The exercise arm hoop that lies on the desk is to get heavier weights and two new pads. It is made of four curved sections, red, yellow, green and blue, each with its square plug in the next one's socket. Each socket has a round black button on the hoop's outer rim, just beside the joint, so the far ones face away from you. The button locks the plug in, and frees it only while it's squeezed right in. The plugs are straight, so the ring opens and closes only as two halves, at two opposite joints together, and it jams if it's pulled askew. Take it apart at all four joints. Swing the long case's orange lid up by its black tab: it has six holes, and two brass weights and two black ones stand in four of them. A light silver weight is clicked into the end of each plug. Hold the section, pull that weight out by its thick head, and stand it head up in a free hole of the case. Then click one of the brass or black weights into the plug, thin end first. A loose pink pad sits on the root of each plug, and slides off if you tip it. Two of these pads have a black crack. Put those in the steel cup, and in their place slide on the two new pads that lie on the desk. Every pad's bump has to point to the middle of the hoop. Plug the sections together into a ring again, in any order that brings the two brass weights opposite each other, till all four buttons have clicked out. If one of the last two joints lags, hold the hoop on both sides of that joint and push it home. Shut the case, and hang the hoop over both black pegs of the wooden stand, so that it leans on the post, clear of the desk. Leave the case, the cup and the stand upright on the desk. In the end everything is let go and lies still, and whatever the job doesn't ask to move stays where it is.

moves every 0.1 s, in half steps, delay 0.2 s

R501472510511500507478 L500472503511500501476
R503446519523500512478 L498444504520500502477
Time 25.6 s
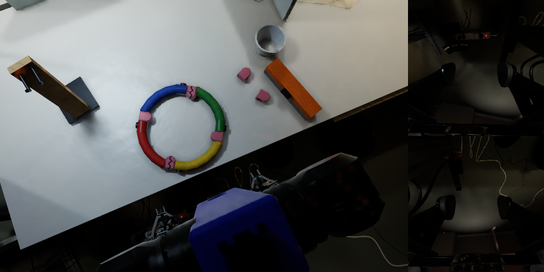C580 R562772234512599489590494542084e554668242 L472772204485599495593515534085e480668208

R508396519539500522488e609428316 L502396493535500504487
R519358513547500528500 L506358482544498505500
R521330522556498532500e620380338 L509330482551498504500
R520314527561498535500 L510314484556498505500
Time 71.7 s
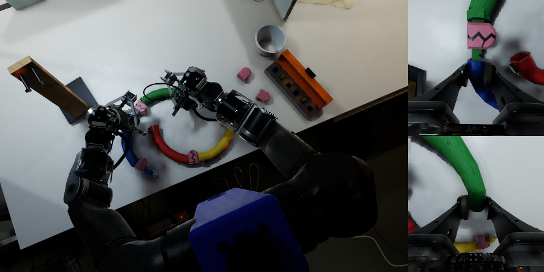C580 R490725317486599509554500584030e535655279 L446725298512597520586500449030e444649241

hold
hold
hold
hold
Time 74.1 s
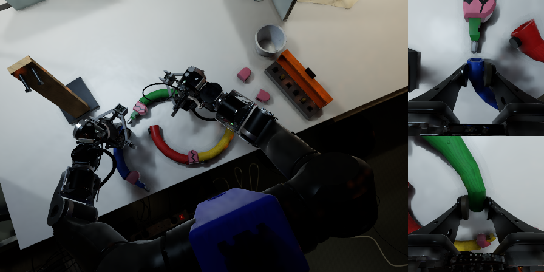C580 R489723316486599509554500584030e535656279 L441721288515596521585498447030e437648229

R454496427497548505490 L478482461500460503490
R446506415494554505490 L479494447498450501490
R454514427494544502490e468504465 L484502453497460500490
R461518441493530501490e470498480 L489504465497474500490
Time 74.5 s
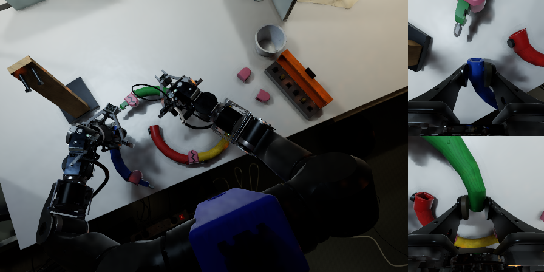C580 R484719310488598516577499564030e533659273 L438714285509596526594500467030e433647222

R482524473497512497490 L496502483498488501490
R489528491 L499500493
R495516497
R497504497
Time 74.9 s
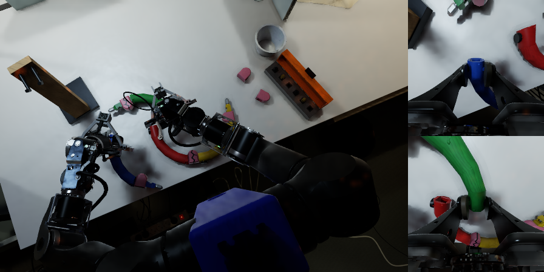C580 R478723301491598515587500549030e528659268 L436714279505596526598500482030e433647215

R495498497
R495498497
R495498497
R496500495
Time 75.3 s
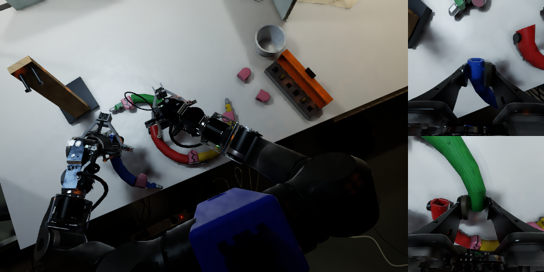C580 R479725302492599515588500548030e527658269 L436714279505596526598500482030e433647215

R496500495
R496500495
R497500497
hold
hold
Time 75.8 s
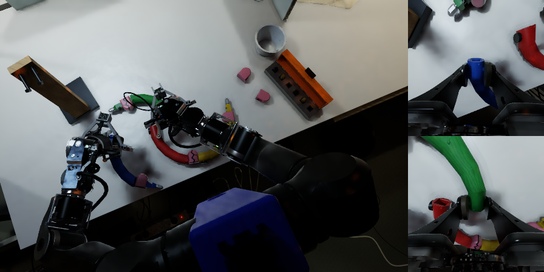C580 R478725301491599515588501548030e527658269 L436714279505597526598500482030e433647215

hold
R502500499500500500532
R502500499500500500532
R502502499500500500526
R504502499500502500507
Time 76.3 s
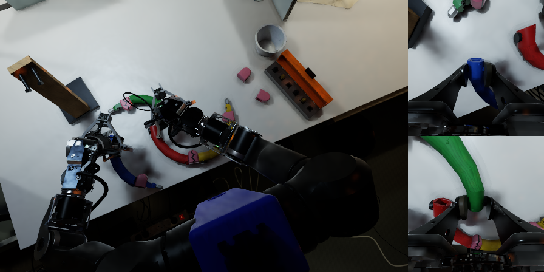C580 R478725301491599515588501548035e527658269 L436714279505597526598500482030e433647215

hold
hold
R502504499
hold
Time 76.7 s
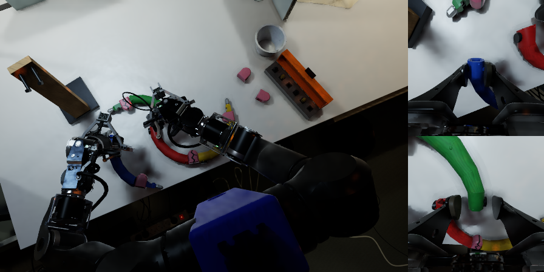C580 R477724301490598515588501548061e527658269 L436714279505597526598500482030e433647215

hold
R502474499
R502448499
R517436499508498509500 L500498521511496491490
